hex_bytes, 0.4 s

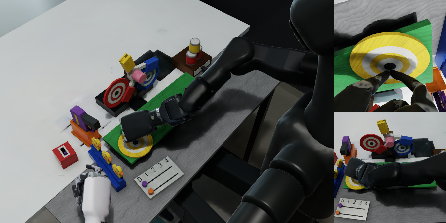R -106 974 661, -22 89 39, -90 -3 -43, 0, tips 12 106 164, 14 128 181, -2 93 119, -22 96 123, -41 100 123. L -221 842 453, -58 47 67, 52 -41 75, 50, tips 30 97 167, 32 168 174, 30 105 106, 50 108 102, 68 113 99. Camera 1036, 0 78 62, 100 0 0

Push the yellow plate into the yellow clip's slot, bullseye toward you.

89D7C47C681380B801FFF8008008008008008008008008008008008008008008008008008008008008006AB800800800800800800800800800800800800800800800
